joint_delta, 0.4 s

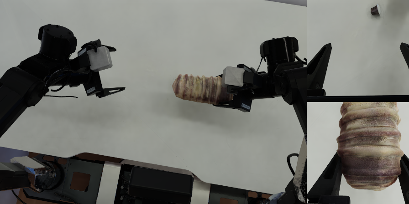R joints 18 109 -93 59 44 -70, 290 -117 141, -4 70 -71, 100 5 -1, 65. L joints -19 87 -70 28 -31 38, 291 146 182, 37 -68 -63, -91 -40 -11, 97. Camera 74 14 914, 20 3 -98, 17 -99 0

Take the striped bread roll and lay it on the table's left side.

R579509490407469617460 L460627313644437580500
